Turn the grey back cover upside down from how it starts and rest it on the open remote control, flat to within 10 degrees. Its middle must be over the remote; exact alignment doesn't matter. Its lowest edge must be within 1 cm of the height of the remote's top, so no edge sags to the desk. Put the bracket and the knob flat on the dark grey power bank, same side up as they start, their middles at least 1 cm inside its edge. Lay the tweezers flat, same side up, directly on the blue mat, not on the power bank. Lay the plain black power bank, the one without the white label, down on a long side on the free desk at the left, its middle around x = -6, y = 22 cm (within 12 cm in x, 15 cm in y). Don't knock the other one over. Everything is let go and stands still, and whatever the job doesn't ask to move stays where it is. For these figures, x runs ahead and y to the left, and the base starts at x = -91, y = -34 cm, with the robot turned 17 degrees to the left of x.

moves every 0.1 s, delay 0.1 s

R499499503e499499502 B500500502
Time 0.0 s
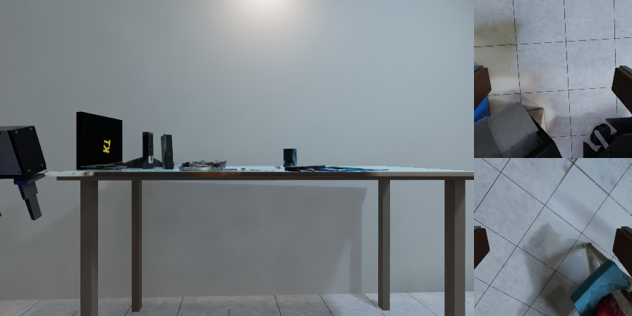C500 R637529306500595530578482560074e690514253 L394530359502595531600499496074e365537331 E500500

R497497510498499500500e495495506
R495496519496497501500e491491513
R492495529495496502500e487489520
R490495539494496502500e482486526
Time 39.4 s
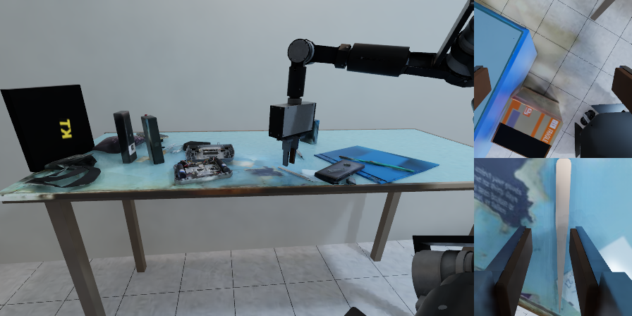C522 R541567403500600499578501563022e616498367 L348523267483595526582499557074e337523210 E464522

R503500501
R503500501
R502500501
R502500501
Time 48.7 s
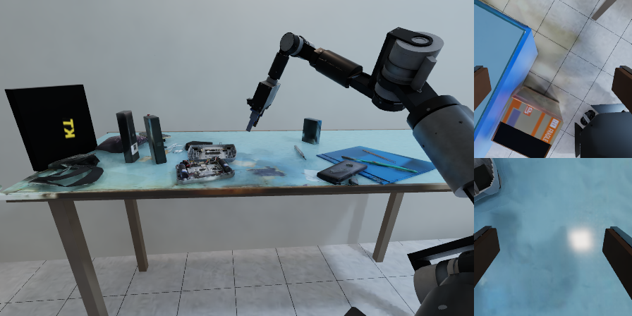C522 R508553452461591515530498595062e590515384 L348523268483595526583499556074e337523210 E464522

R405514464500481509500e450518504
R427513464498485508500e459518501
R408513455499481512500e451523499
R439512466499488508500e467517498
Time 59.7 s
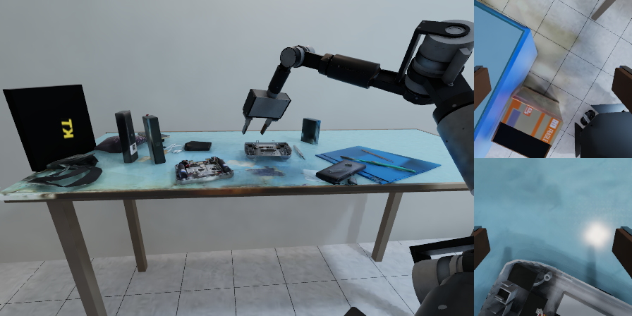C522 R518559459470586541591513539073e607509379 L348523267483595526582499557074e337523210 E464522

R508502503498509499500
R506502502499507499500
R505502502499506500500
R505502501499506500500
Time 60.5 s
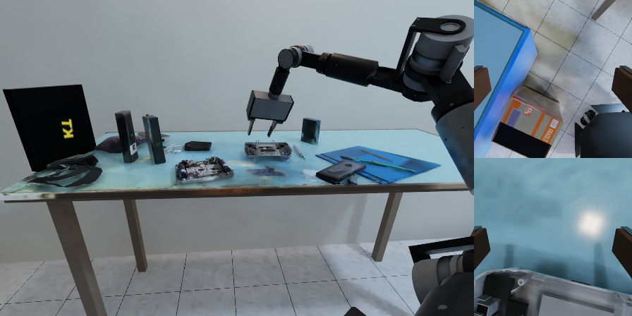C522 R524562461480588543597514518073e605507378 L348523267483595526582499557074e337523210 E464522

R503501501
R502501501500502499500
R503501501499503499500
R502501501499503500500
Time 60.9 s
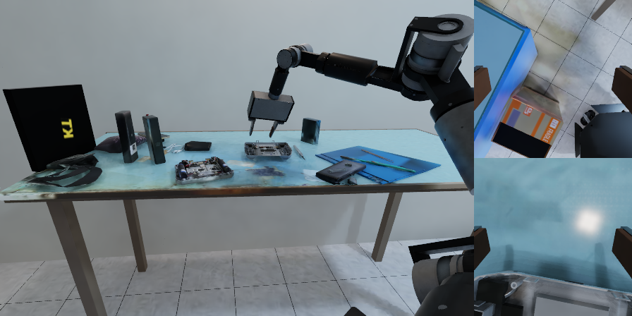C522 R525562461483589543598513513073e604507378 L348523267483595526582499557074e337523210 E464522

R502501500500503500500
R502501500
R502501501499502500500
R502501500
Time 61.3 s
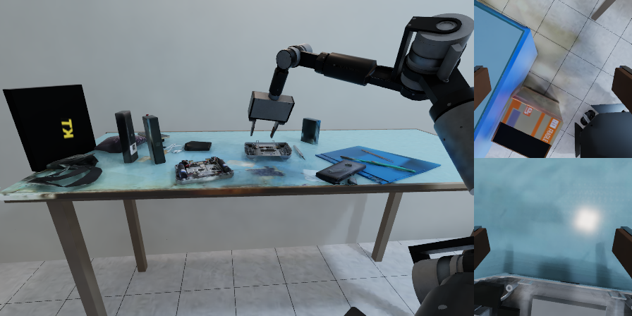C522 R526563462485589543599513509073e603506378 L348523267483595526582499557074e337523210 E464522

R501501500500502500500
R502501501500503500500
R502501500
R502501500500502500500
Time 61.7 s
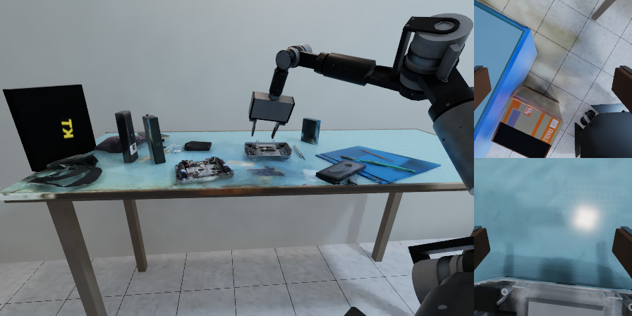C522 R527563462486589543599513505073e603506378 L348523267483595526582499557074e337523210 E464522

R502500501499503500500
R501500500
R501501500500502500500
R501501500
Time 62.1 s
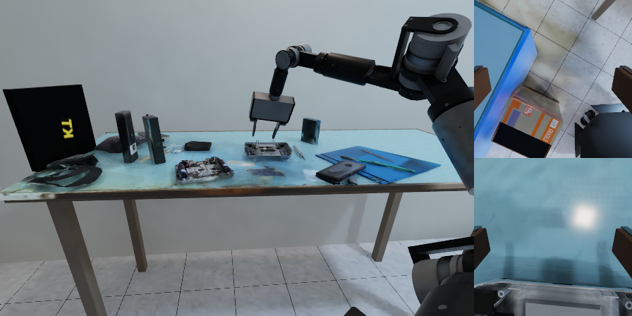C522 R528563462488590543599513502073e602506378 L348523267483595526582499557074e337523210 E464522

hold
hold
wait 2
R501506501500499500500
R502512501499498500500
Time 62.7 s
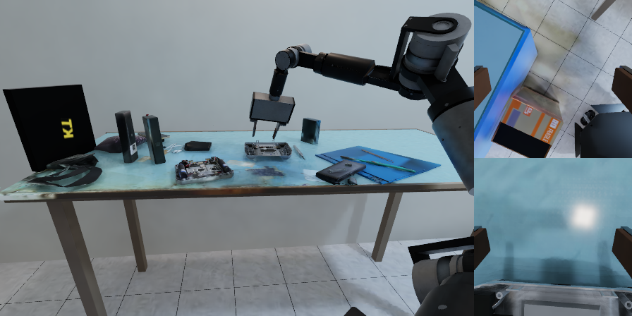C522 R528564462488589543599513501073e602506378 L348523267483595526582499557074e337523210 E464522

R503514500499497500500
R502512500
R501510496
R500510491
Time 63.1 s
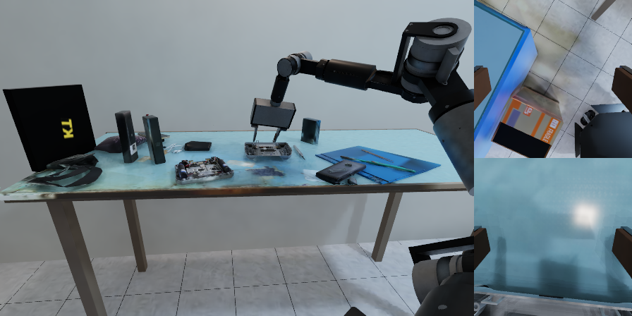C522 R529569462486590542599513504073e605508379 L348523267483595526582499557074e337523210 E464522

R500505494
R501501493
R501500488
R501499492
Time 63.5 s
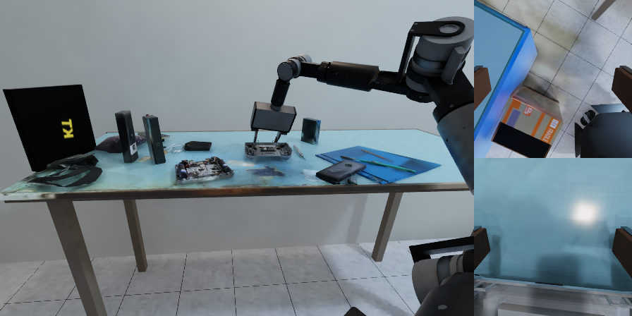C522 R529571458486590542599513504073e607507378 L348523267483595526582499557074e337523210 E464522

R501500492500501500500
R502500488500502499500
R502499487500502500500
R501500491
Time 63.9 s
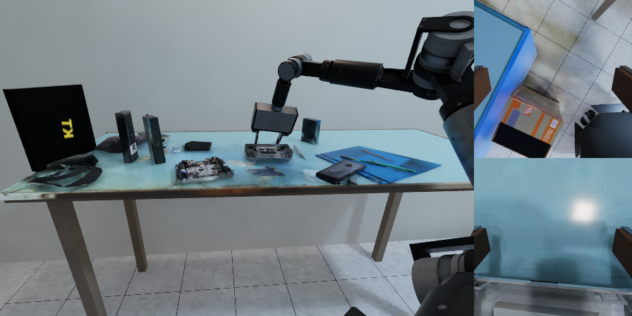C522 R530571453488590542599513502073e609505376 L348523267483595526582499557074e337523210 E464522

R502500491500502500500
R502500488
R501499487500502500500
R501499487500503500500
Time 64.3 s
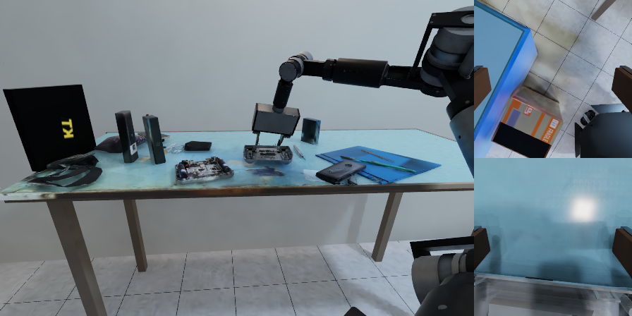C522 R530571448488590542599513500073e611504374 L348523267483595526582499557074e337523210 E464522

R502500487
R502500489500502500500
R501500488
R501500487500502500500
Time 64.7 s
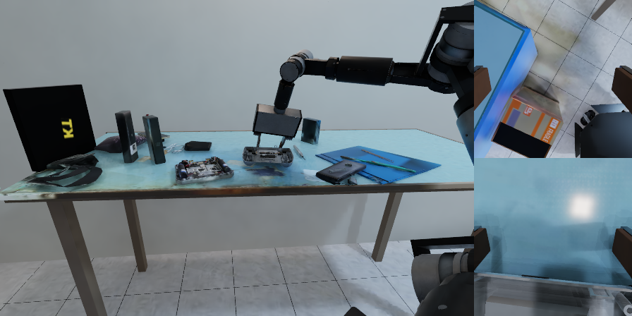C522 R531571443490590543599513496073e612502371 L348523267483595526582499557074e337523210 E464522

R502499487500503500500
R502499487
R502500487500502500500
R502500486
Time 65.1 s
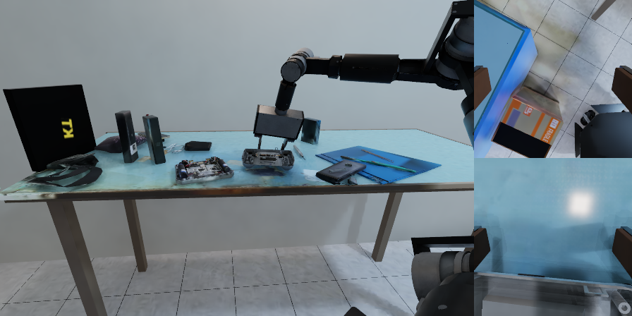C522 R532571437491590543599513493073e614500369 L348523267483595526582499557074e337523210 E464522

R501500491500501500500
R501500491500502500500
R501500487500503500500
R501499487
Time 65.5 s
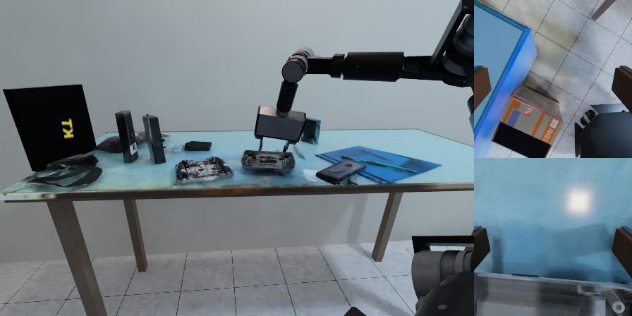C522 R532571432493590543599513490073e615498367 L348523267483595526582499557074e337523210 E464522

R502499487500502500500
R502500487
R501500489500502500500
R501500489
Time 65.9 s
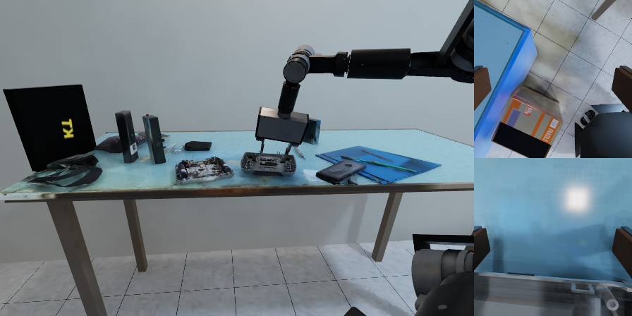C522 R533571426494590543598513487073e616496364 L348523267483595526582499557074e337523210 E464522

R501500487500502500500
R501500489
R501499493
R501499495500501499500
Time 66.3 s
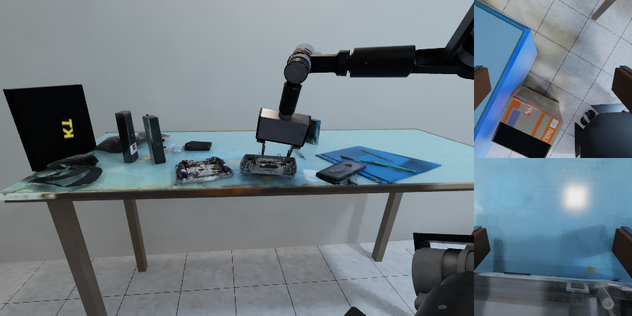C522 R534571422495590543598513485073e616495362 L348523267483595526582499557074e337523210 E464522

R501495501
R501490506
R501492505
R501491503
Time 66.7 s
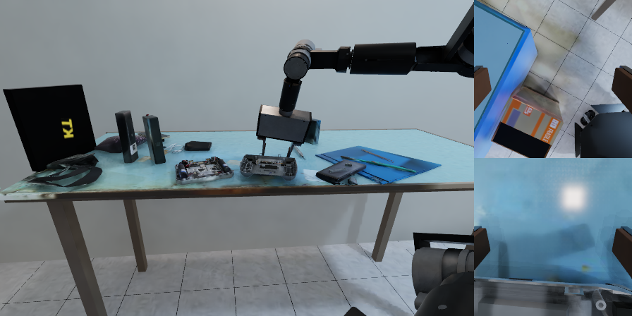C522 R534569422496590543598512484073e616494362 L348523267483595526582499557074e337523210 E464522

R500487502
R500486501
R500487501
R500487502
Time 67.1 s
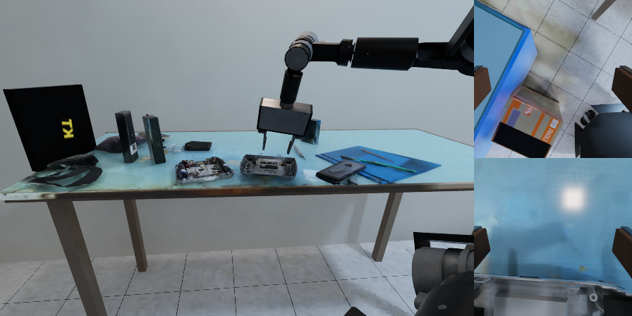C522 R535563423496590543598512484073e615493361 L348523267483595526582499557074e337523210 E464522

R500489501
R499489498502498498460
R499488496503497495460
R499487495502497493468
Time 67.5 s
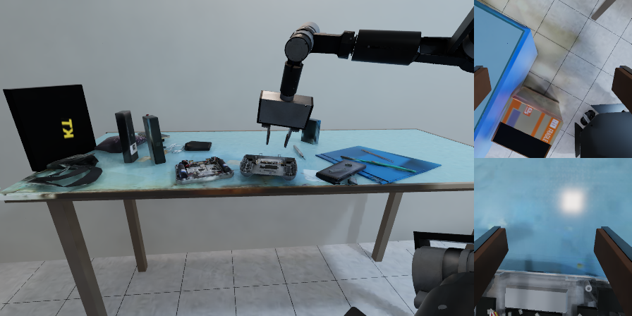C522 R535558423498589545598510486045e614492359 L348523267483595526582499557074e337523210 E464522

R498487496502496493481
R498490497502497495493
R498492494502497495500
R498492490503496493500
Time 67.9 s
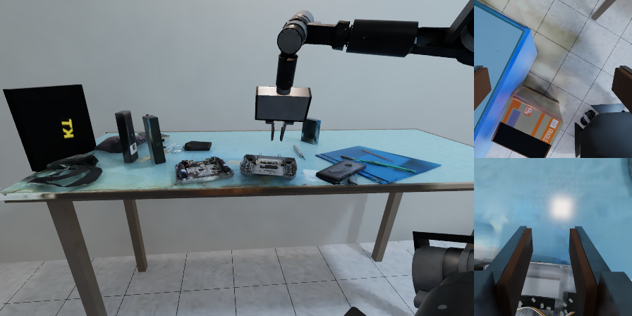C522 R534554421504588548600501491021e609489356 L348523267483595526582499557074e337523210 E464522

R498491489503496493500
R497491490502496493500
R498495494502498496500
R498496493502498496500
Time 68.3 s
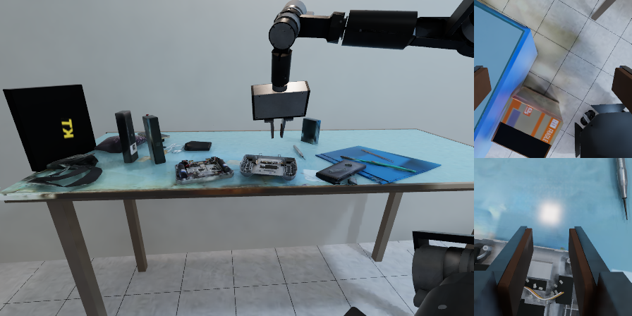C522 R533550417510585551600491496021e605485353 L348523267483595526582499557074e337523210 E464522

R498495489502497493500
R497495488503496493500
R496495488503496493500
R497496492502497495500
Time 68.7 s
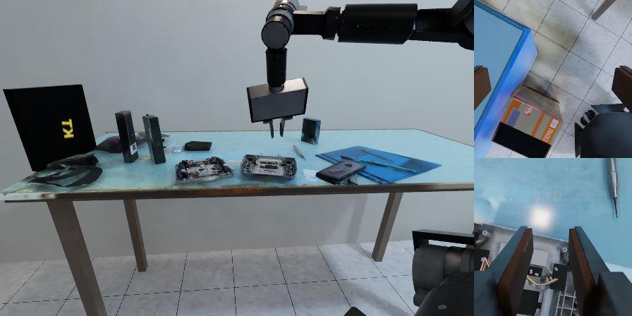C522 R533548412515582555598481500021e602483349 L348523267483595526582499557074e337523210 E464522

R498497492501497496500
R498497490501497495500
R497497490502497495500
R498497491502498495500
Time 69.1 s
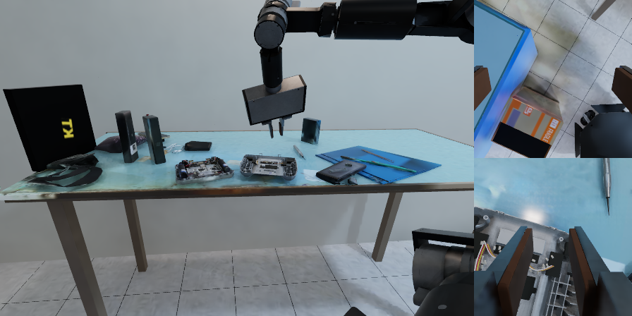C522 R532547408519579558596474504021e599481346 L348523267483595526582499557074e337523210 E464522

R498497492502498496500
R498498493502498497500
R499498495501498497500
R499498495501498497500
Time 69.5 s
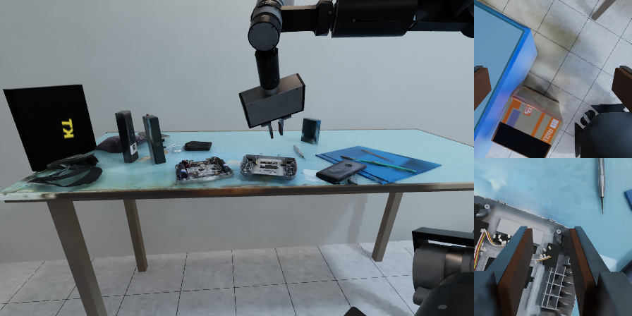C522 R531546405522576561595468506021e596480343 L348523267483595526582499557074e337523210 E464522

R499499495501499497500
R498499495501499497500
R498499495501498498500
R499499496501498498500
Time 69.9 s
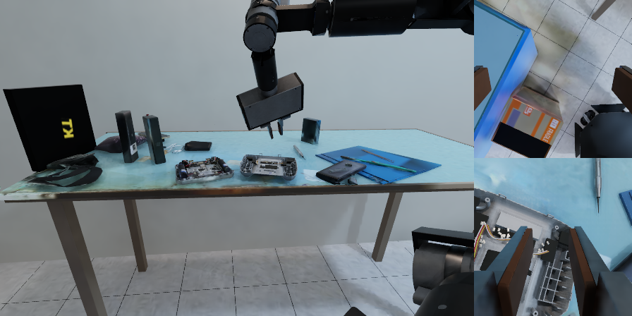C522 R530545403524575562593464508021e594479341 L348523267483595526582499557074e337523210 E464522

R499498497
R499499497500499498500
R500499497
R499499497501500499500
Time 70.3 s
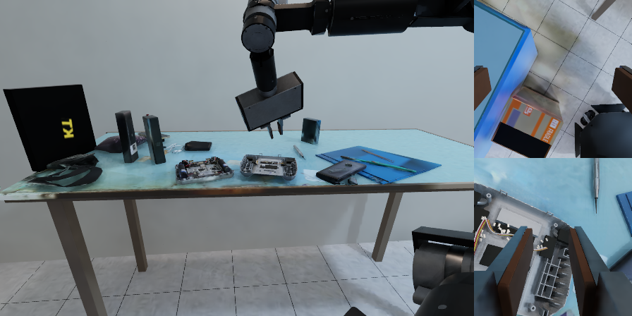C522 R530545402525573563592461509021e593478340 L348523267483595526582499557074e337523210 E464522

R499499497501499498500
R500500498
R499500498
R499499498500500499500
